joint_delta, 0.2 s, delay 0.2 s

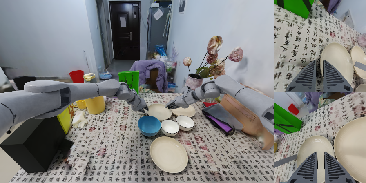R joints -18 -46 -45 -64 98 -59 -9, 556 -213 71, 48 46 -75, 4 -86 -50, 21. L joints -4 27 95 -67 -139 21 29, 551 -40 42, 44 -43 -78, 4 -87 50, 21. Base. Camera -118 25 604, 86 0 -51, 0 -100 0

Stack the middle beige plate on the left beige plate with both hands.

R500500500499500500499501 L510476505529506497489495 B500500500
